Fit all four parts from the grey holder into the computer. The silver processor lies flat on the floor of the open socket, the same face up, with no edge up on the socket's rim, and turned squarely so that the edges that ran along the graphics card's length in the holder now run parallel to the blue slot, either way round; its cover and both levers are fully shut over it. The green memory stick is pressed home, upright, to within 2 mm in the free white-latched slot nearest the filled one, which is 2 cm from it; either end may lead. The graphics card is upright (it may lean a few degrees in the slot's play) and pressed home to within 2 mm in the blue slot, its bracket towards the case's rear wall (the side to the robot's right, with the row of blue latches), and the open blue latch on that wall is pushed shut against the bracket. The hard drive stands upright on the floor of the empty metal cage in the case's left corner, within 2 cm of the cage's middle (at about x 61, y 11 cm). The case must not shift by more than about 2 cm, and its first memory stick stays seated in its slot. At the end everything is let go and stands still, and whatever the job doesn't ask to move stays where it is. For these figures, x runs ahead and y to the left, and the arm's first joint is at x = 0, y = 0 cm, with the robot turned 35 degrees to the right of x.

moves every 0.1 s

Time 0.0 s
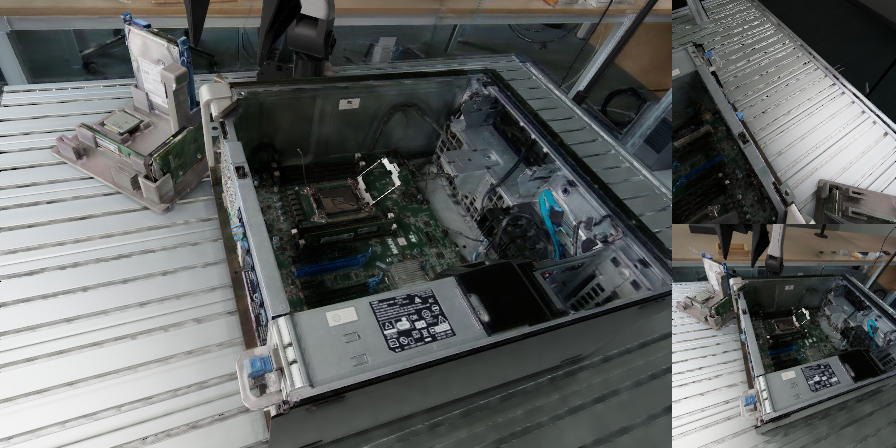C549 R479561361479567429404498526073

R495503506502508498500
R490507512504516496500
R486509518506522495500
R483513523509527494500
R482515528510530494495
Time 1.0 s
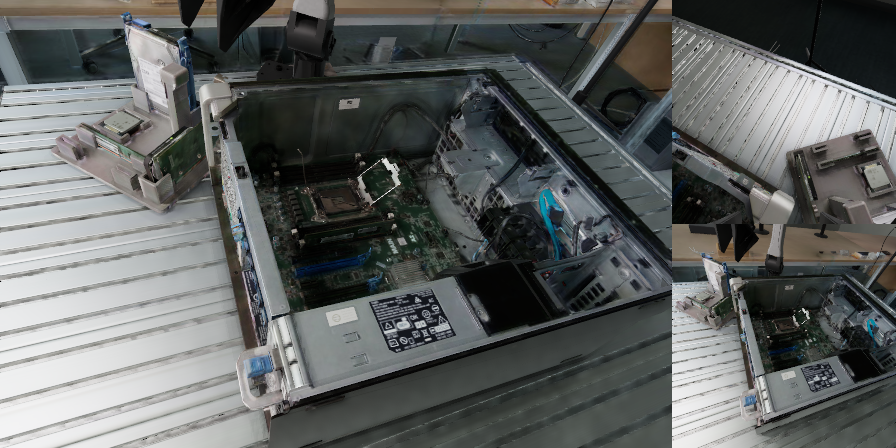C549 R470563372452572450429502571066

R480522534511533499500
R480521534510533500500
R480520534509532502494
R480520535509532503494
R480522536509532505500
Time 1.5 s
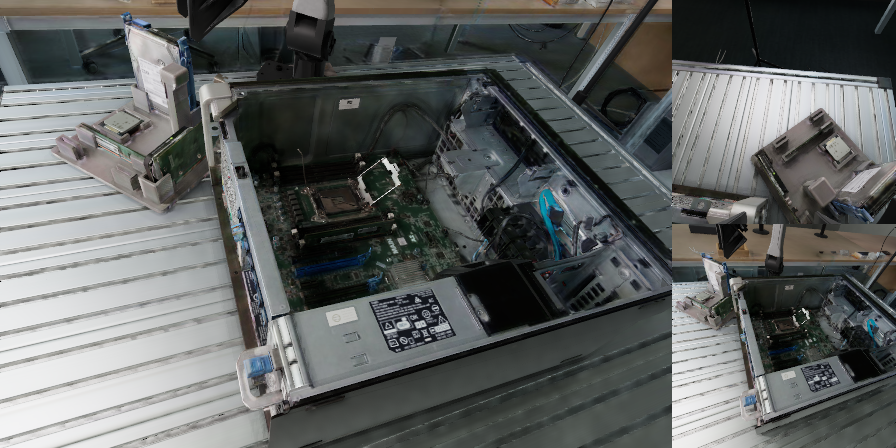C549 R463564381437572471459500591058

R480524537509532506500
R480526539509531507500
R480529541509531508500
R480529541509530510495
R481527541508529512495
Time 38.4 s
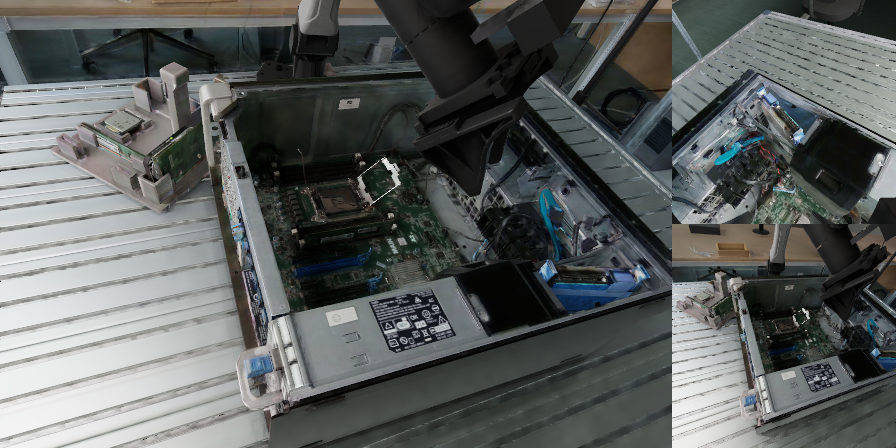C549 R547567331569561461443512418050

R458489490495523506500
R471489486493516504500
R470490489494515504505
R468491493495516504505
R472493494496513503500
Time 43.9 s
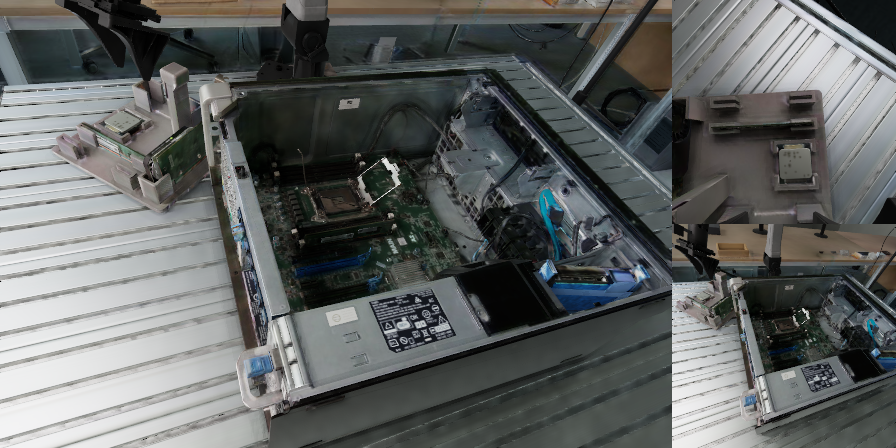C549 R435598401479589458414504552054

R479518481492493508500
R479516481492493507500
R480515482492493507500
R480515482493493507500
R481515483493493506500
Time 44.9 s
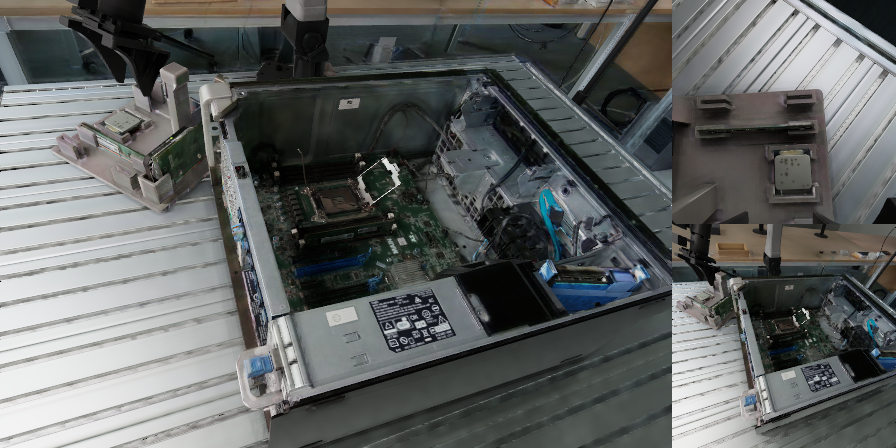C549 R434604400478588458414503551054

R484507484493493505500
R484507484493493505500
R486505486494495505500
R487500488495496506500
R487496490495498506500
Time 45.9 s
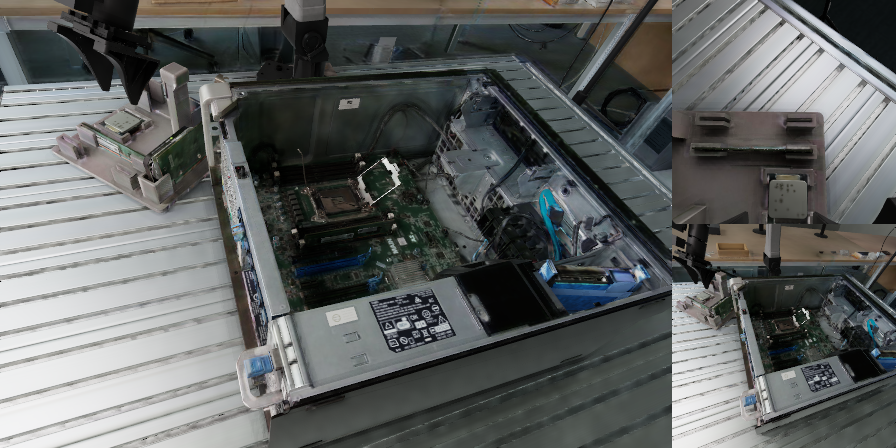C549 R429606396476583450411502546054

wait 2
R498510501500501500500
R497517501500502501500
R496522501
R495520501499502501500
R492513499498502503500
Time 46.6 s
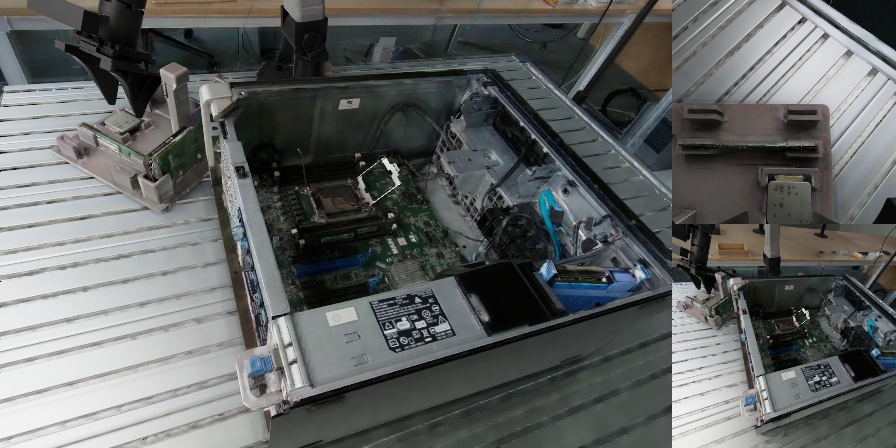C549 R430612396477584451411503546054

R491509499498502503500
R493507498498502503500
R495507499499502502500
R497507500
R498507500
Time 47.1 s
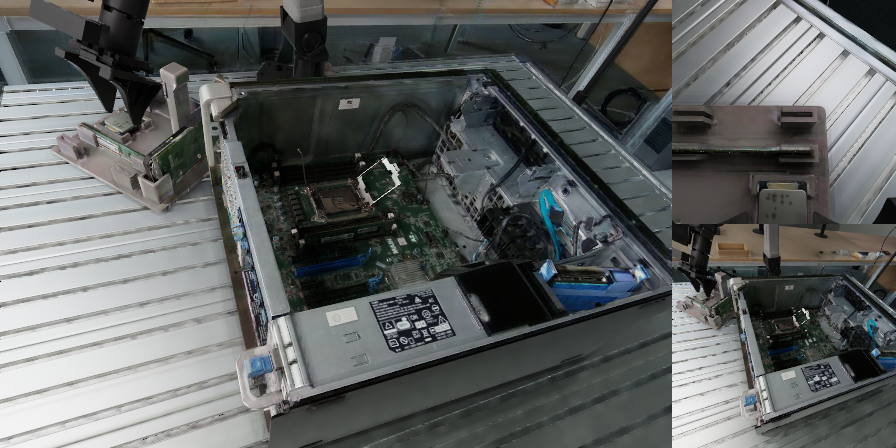C549 R428616396475583450411501546054

R498508500
R499506501
R499504501
hold
hold
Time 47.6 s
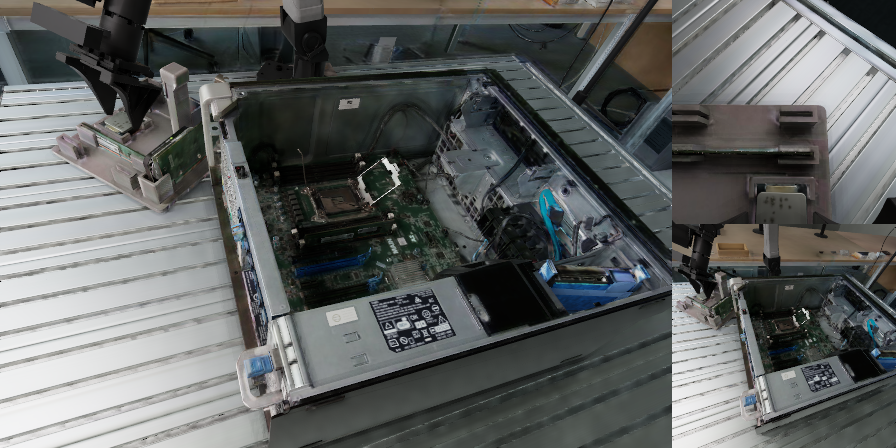C549 R428617396474582450411500546054

hold
hold
hold
hold
hold
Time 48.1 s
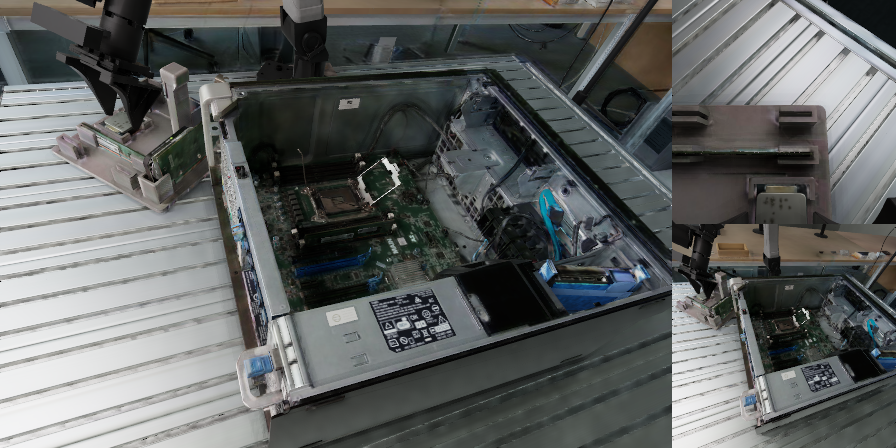C549 R428617396474582450412501547054

hold
hold
R500500501500501500495
R500500501500500500495
R500500500500500500491
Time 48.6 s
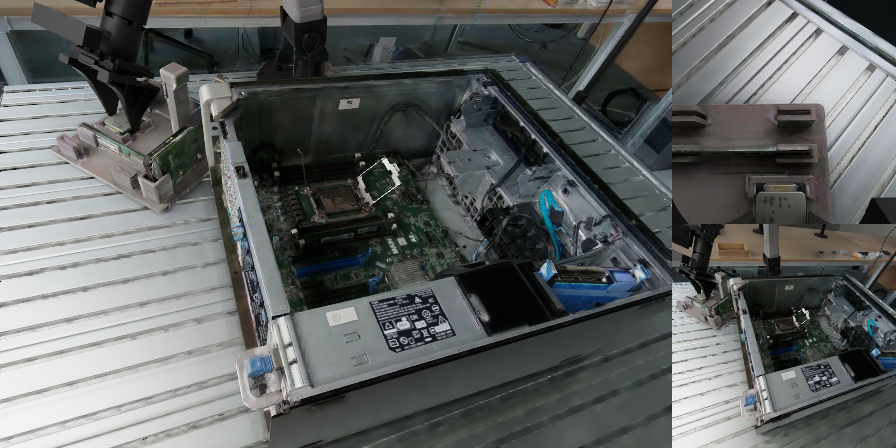C549 R428618396474582450412501548046

R499500500500500500491
R500500499500500501491
R500500499500500500491
R500500500500500500495
R500500499500499500495
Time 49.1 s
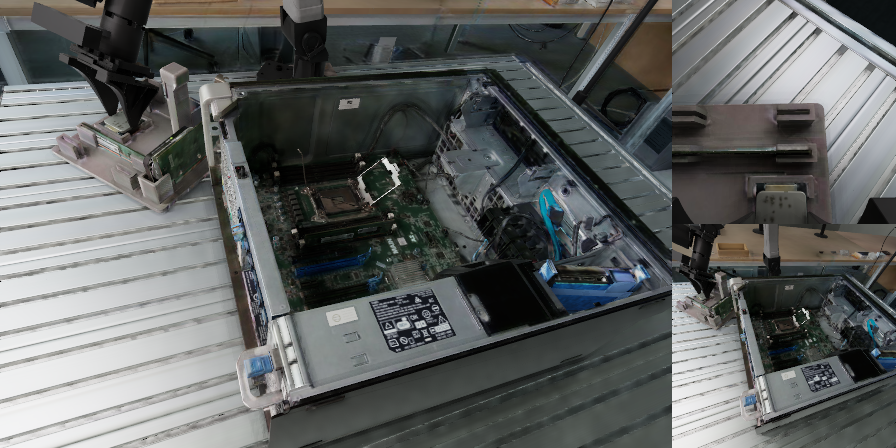C549 R428618396474582450412501548042

R500500499500499501495
R500500500500499501505
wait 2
R500483500
R500467500
R501450498500500500500
R501435495
R505425487499503502500
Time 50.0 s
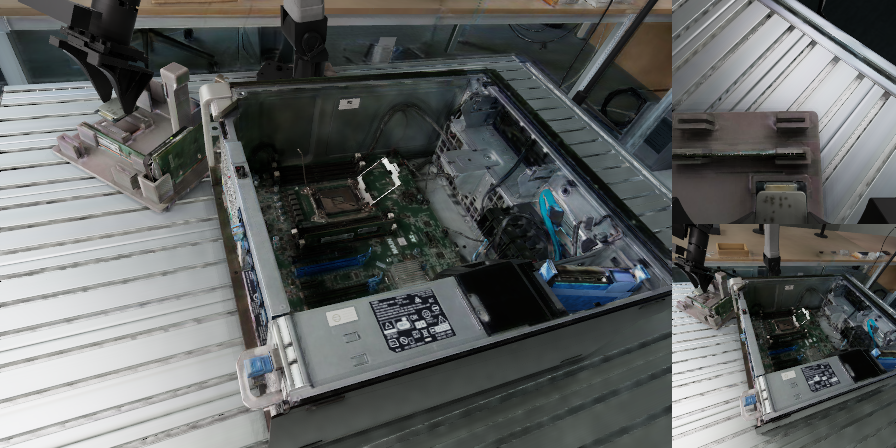C549 R426608396473583451413501549042

R512424483499505501500
R524429475500508499500
R530432471500511497500
R537437471501514496500
R540439473500517496500
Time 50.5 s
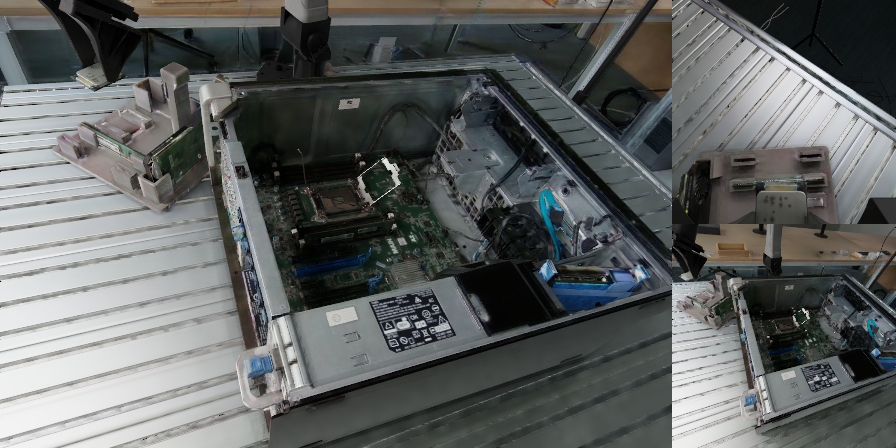C549 R432586381469582452416499554042

R543449480500518497500
R543458486500519497500
R541464491501519498500
R541468493500519498500
R542470493499519500500
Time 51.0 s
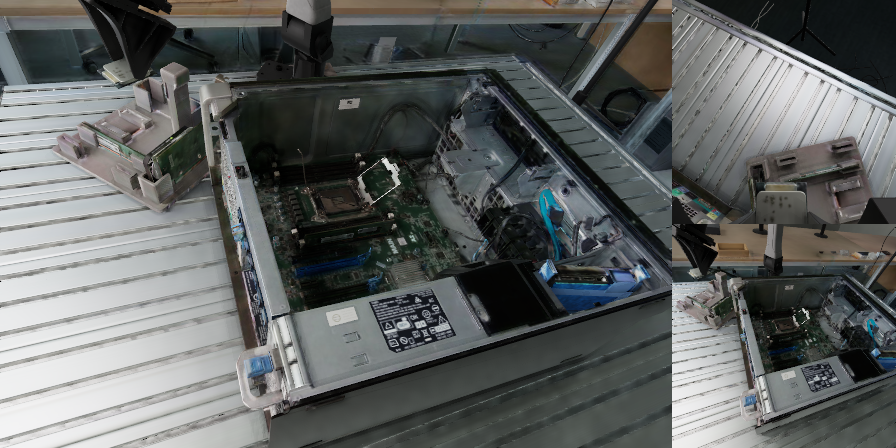C549 R448577371464584460425499567042

R542473493499518500500
R543474494498518500500
R542474493497519500500
R540477494497519500500
R540480494498519500500
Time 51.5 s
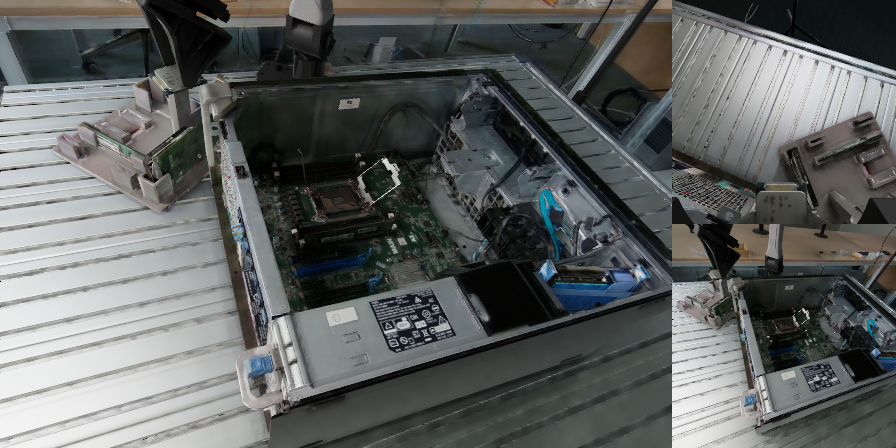C549 R465572364457584466437499577042

R540484493500519499500
R540489492501519499500
R540491494500519499500
R540492497498518499500
R539491498496518500500
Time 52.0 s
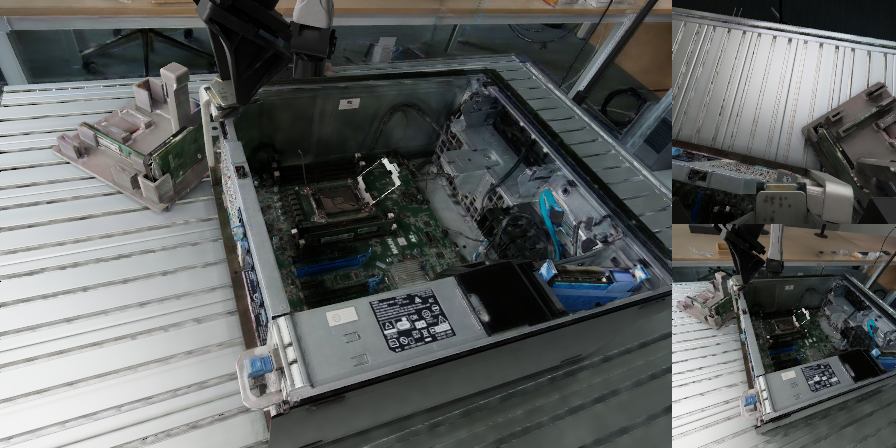C549 R482571358452583473450500587042

R540493498494517499500
R541496498493516499500
R540499499492515499500
R538504503494513498500
R536509507495511498500
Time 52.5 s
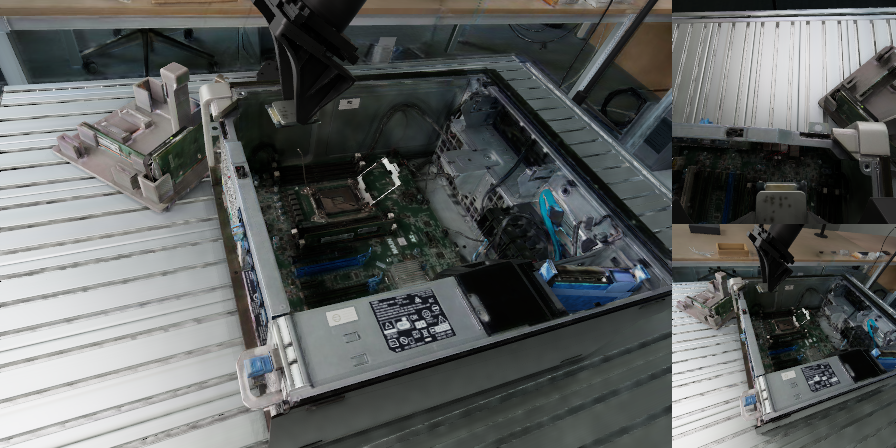C549 R500573355450582472462508592042

R533515511497510498500
R530525517503507499500
R527529519507505500500
R524530520509504501500
R520534519509503501500
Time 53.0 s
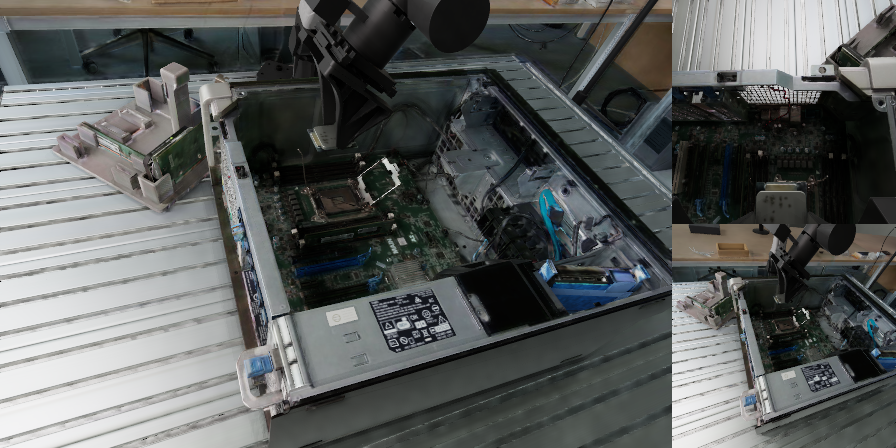C549 R511582358449583476466506594042

R518536519508503501500
R514531516506502501500
R512531508503502500500
R511530502
R509529499
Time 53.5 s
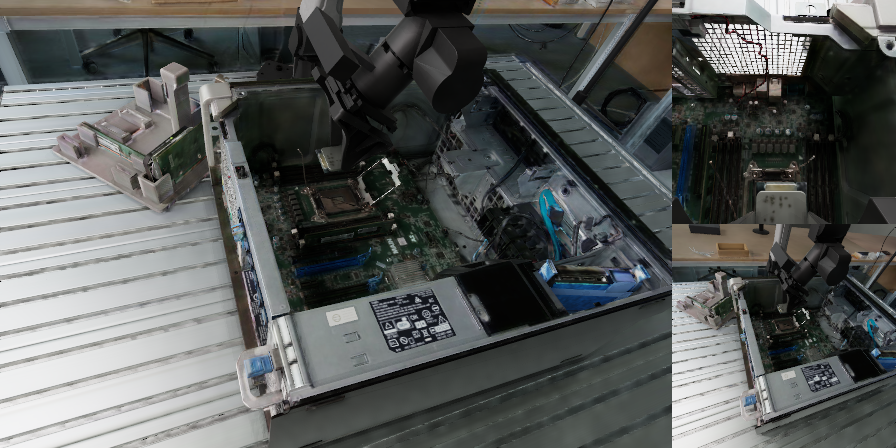C549 R515597365446583486468495595042

R508519497497501498500
R508514495497500498500
R508512495497500498500
R507513497
R506513499
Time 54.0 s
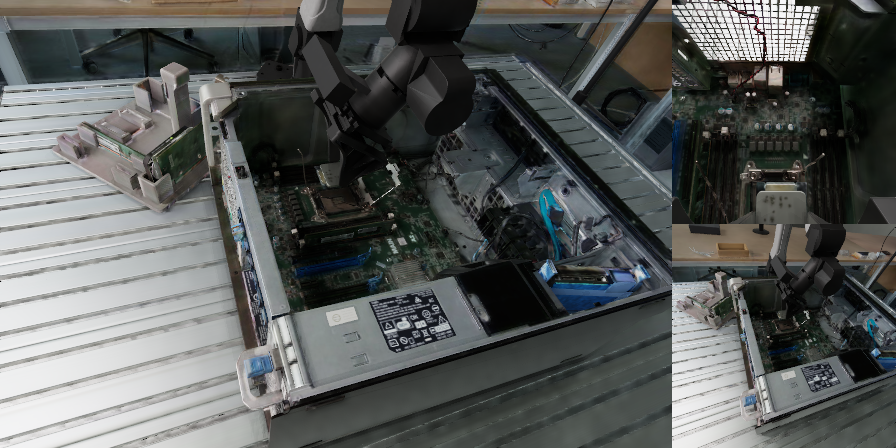C549 R515604364446583485468497595042

R506511499
R506509498
R506508498
R506509499
R506507500
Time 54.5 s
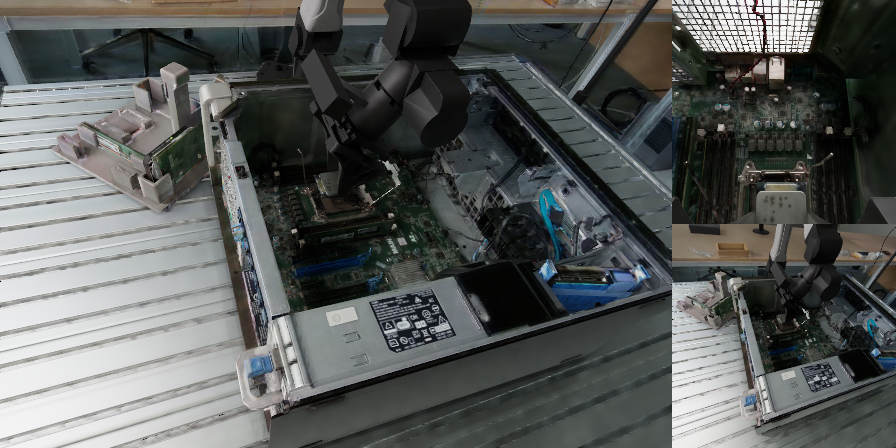C549 R515608364447583485468497595042

R505505500
R505502500
R505500500
R505500501
R505500501
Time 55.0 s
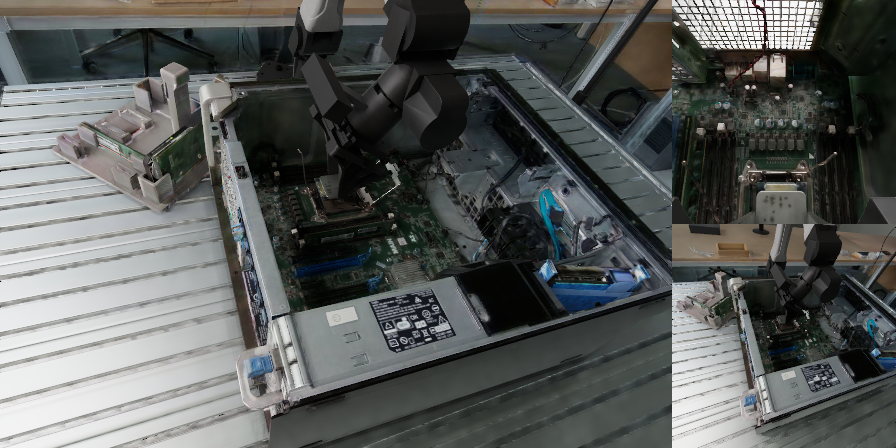C549 R516609364447583484468498595042

R504500501
R503500501
R502499501
R501499501
hold
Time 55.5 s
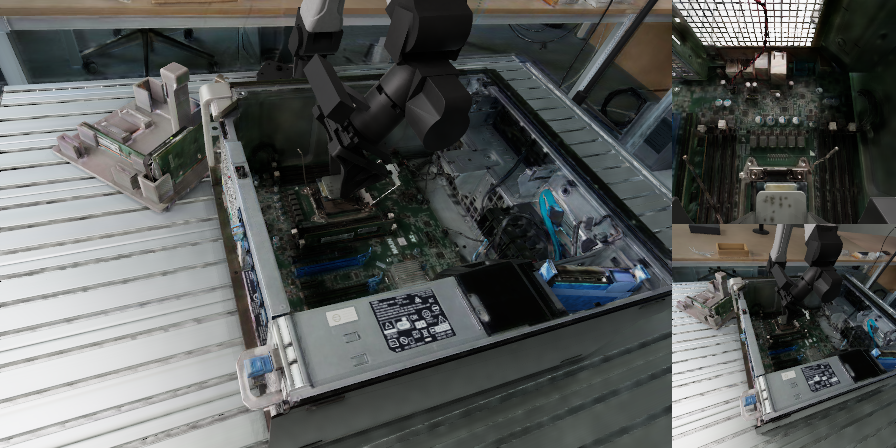C549 R517609364447583484468498595042

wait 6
R501502500499500500500
R501505499
R502508499
R502510499498500499500
R501510499
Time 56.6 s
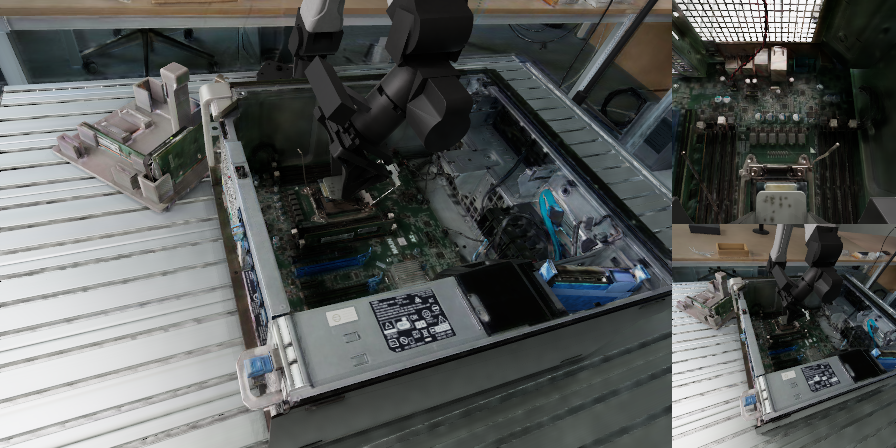C549 R517610364447584484468498595042

R501512498
R502512496497500499500
R502511495497500499500
R502509497
R502507497
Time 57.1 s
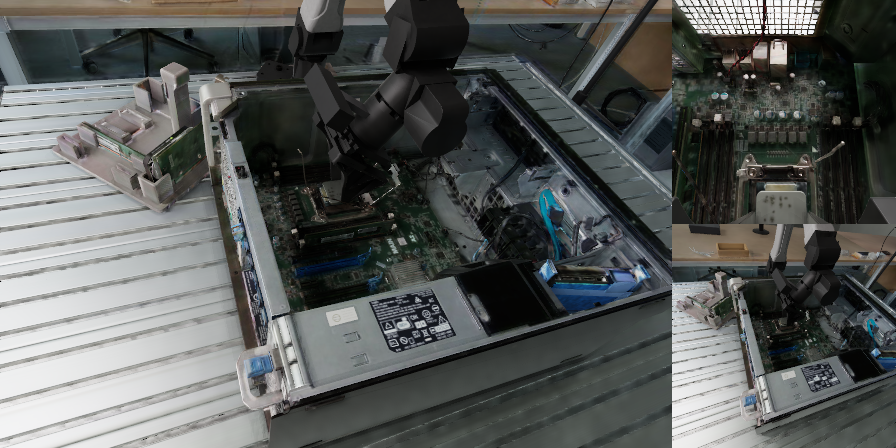C549 R517612364448584483468499595042

R501506497
R501505498
R500506498
R500505499
R500503498
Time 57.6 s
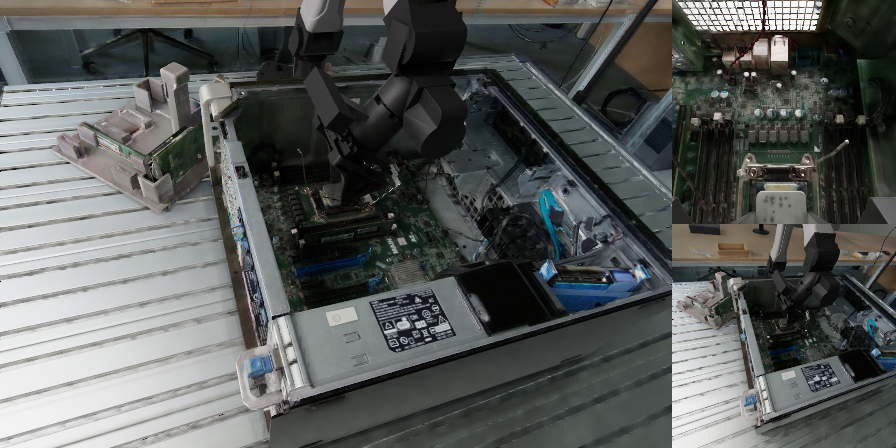C549 R518614364448584482468500595042

R500501498
hold
hold
hold
hold
R499500501500500501514
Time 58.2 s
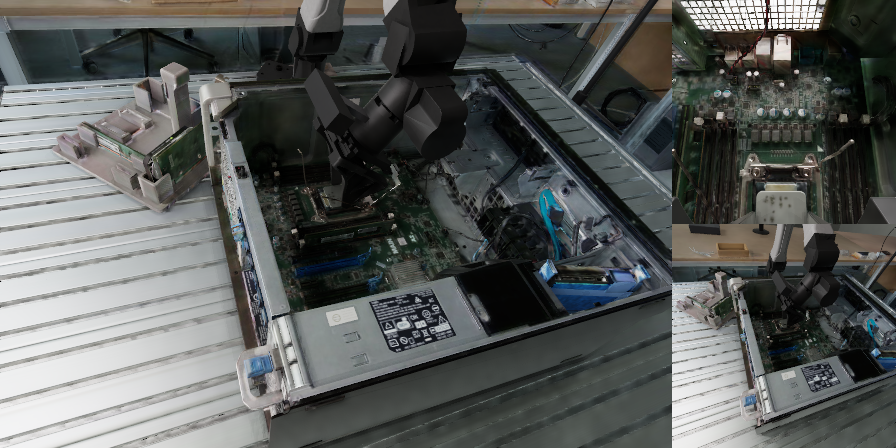C549 R518614363449584482468501595043

hold
hold
R500500501500500501488
R499500501500500501490
hold
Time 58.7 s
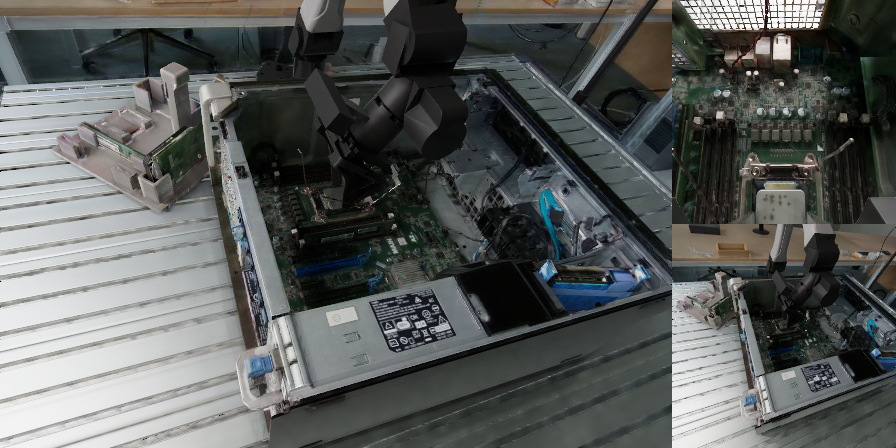C549 R518614363448584482468501595044

hold
hold
hold
hold
R499492500
R500485500
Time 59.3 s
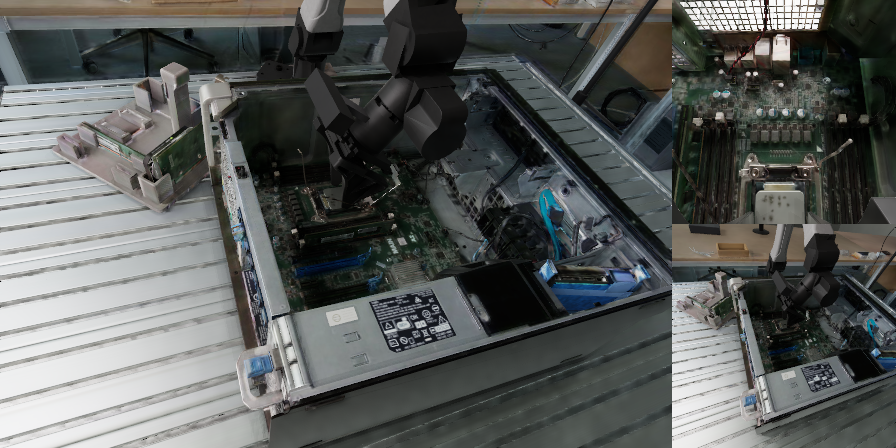C549 R518614363448583482468501595045

R505479503
R511474504
R511475501
R507480499
R502484498
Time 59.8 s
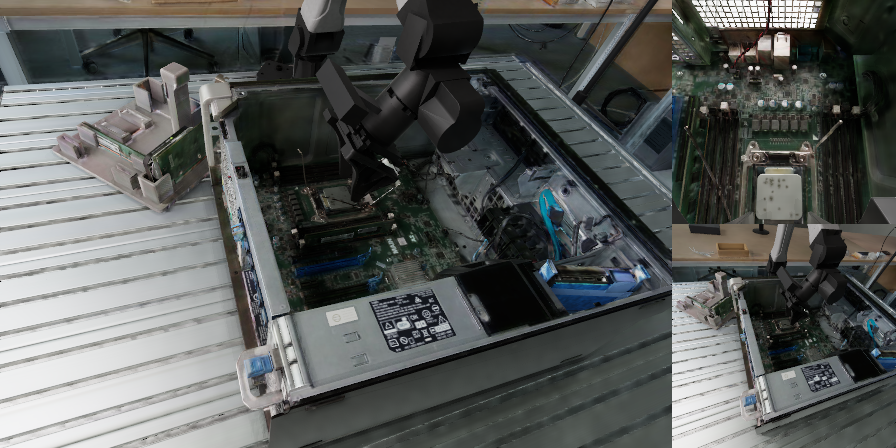C549 R521611365447583482467499594045

R500485497
R500485496
R501485495497500498500
R501487495497500498500
R500489497498500498500
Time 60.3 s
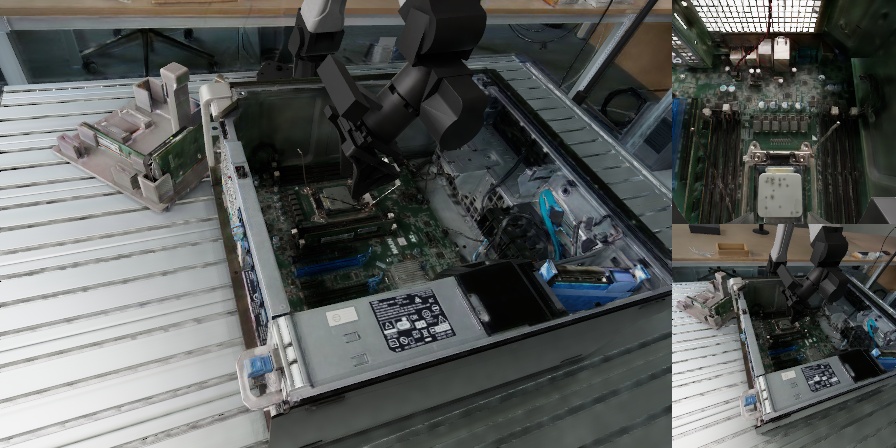C549 R521609364447583482467500595045

R500491498
R500494499
R501498500
hold
R500502501
R500502501
R500502501
R500502502
R500502502
R500502502
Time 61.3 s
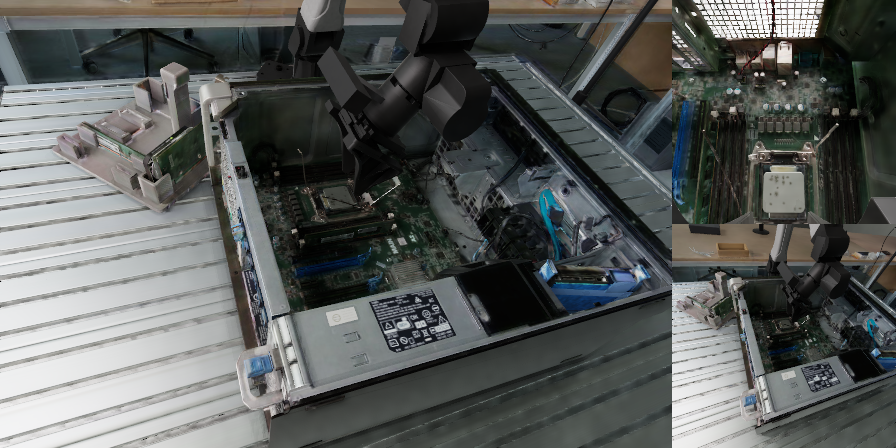C549 R521607364448583481467502594045

R500502502
R500501502
R499501501
hold
R503485503502501496460
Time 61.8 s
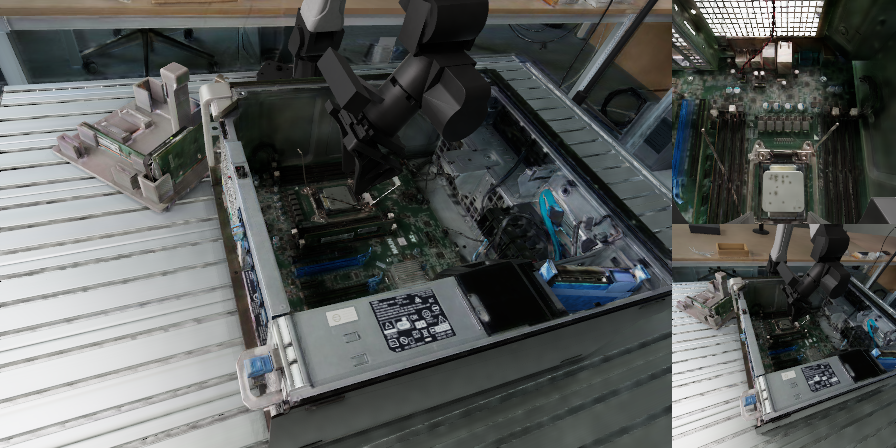C549 R521607364449584481467501594039

R506470506504501491460
R514459507505500487468
R520455507504500484489
R531470513505499485500
R539486520507499486500
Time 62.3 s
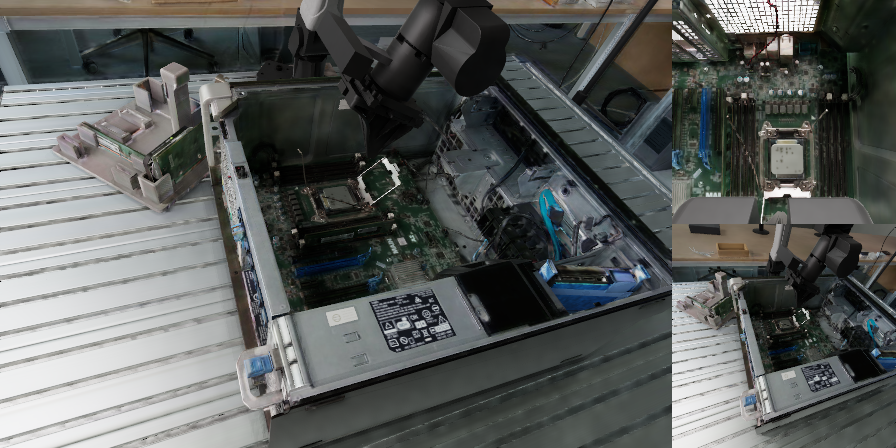C549 R527594366463592485468502595000

R531497518507499491500
R535506516505500494500
R538511512502502497500
R535522508500503498500
R529532505500503499500
